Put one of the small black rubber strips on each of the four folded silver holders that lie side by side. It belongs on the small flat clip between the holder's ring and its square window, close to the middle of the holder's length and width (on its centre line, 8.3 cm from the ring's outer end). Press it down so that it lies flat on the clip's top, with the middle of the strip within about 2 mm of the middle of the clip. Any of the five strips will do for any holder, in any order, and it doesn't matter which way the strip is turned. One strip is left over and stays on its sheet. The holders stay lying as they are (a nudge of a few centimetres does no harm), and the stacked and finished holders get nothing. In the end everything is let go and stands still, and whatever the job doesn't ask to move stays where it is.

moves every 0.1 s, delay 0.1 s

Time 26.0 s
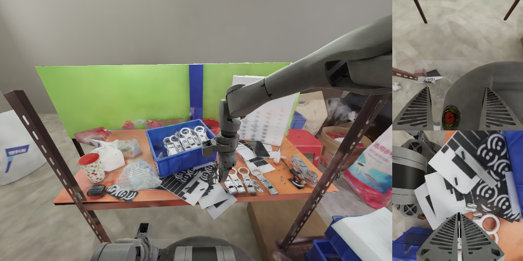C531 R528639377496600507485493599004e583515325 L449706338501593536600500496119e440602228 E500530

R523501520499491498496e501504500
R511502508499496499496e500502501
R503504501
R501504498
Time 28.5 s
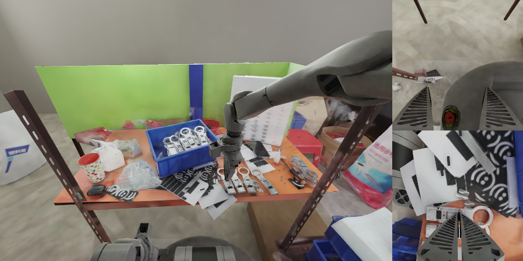C531 R535645384497600506476493597004e583520326 L449706338501593536600500496119e440602228 E500530

hold
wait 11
R501501501500501500514
R501501501500501500508
R501501500500501500507
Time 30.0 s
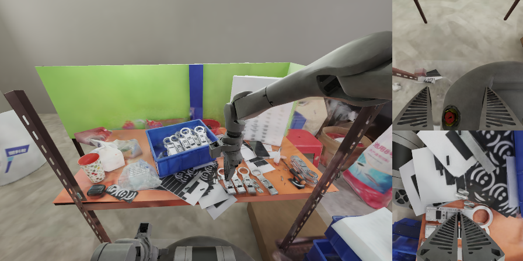C531 R535645385497600507476493597008e583520326 L449706338501593536600500496119e440602228 E500530

R501501498
R501501498
R501501498
R501495498
R501489498
R501490499499500500488
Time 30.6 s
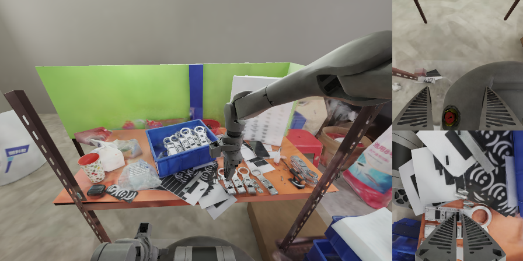C531 R535643384497600507476493597011e583520326 L449706338501593536600500496119e440602228 E500530

R501494500499501500488
R500498500
R499498500
R499498500
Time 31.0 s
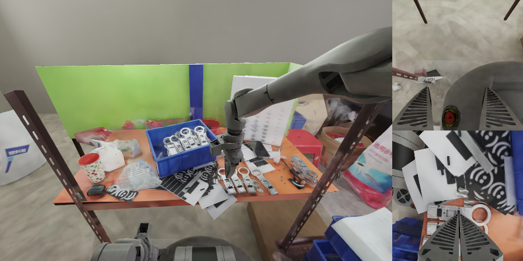C531 R536642384497600506476493597000e584519325 L449706338501593536600500496119e440602228 E500530

R499498500
R498501500
R497503500
R497505499
R497506499
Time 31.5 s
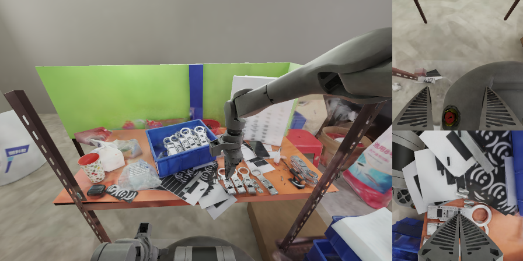C531 R535643384498600506477494597000e583519326 L449706338501593536600500496119e440602228 E500530

R497505499
R498504500
R498504501
R498503501
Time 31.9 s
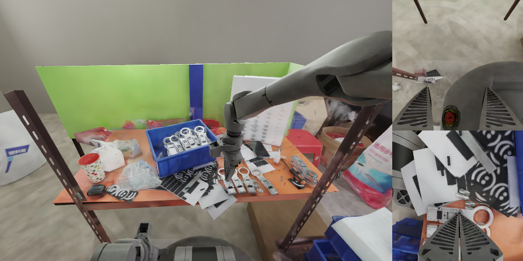C531 R535645384498600506477494597000e583520326 L449706338501593536600500496119e440602228 E500530

R498502500
R498501500
R498501500
R498501500
R498501500
R498501500
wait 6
R499495499
R499489499
R500485500500500500514
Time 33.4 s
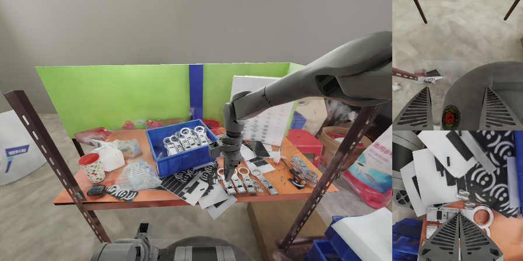C531 R535644384497600506477494597000e583520326 L449706338501593536600500496119e440602228 E500530

R500484502500500500513
R500490501500500500511
R500495501
R500498500
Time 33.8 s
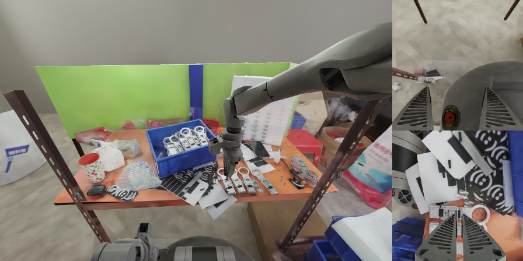C531 R535640384498600506476494597011e583517325 L449706338501593536600500496119e440602228 E500530

R500498501
R500498501
R500498501
hold
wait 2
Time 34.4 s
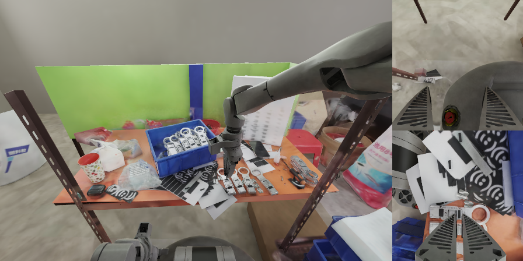C531 R535640384497600506476494597011e582517326 L449706338501593536600500496119e440602228 E500530

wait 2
R491500500e494501502
R467500500501497499500e477504506
R436503494501494499500e455510509
R413506482500492499500e440515508
R406508471499492499500e435517503
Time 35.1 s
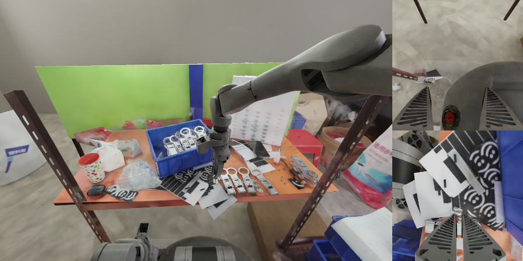C531 R518639384497600507473492596011e572519327 L449706338501593536600500496119e440602228 E500530

R416508465498493500500e442516498
R443507471498495501500e462512497
R475505485e484506498
R495504495
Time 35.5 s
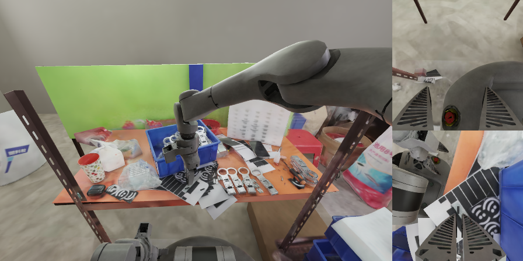C531 R490640373496600506466493594011e554524327 L449706338501593536600500496119e440602228 E500530

R500503499
R500502499
R500502498
R500502498
R500502499
hold
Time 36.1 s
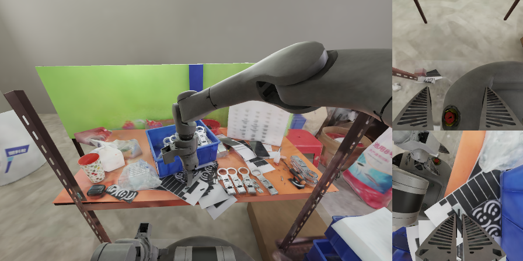C531 R489640373496600505465494594011e553524327 L449706338501593536600500496119e440602228 E500530

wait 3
R501505500
R500508500501500499500
R499509501
R500506501
